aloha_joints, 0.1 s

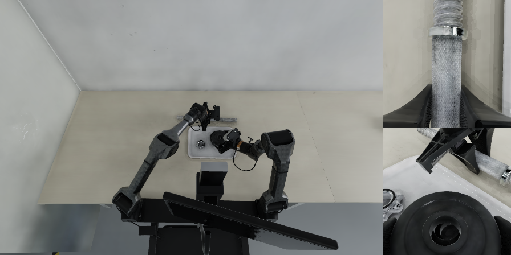R joints 8 120 -34 -44 -55 11, 364 -123 43, 58 64 -50, 73 -69 -4, 93. L joints -36 154 -136 -1 49 61, 504 -62 18, 35 -27 -90, -93 5 -37, 24. Camera -160 38 1046, 51 0 -86, 0 -100 1
[-0.635, 2.685, -2.370, -0.023, 0.858, 1.071, 0.24, 0.148, 2.086, -0.596, -0.763, -0.968, 0.189, 0.94]

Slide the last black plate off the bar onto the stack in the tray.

[-0.640, 2.723, -2.331, 0.031, 0.688, 1.039, 0.00, 0.154, 2.108, -0.603, -0.745, -1.006, 0.150, 0.76]
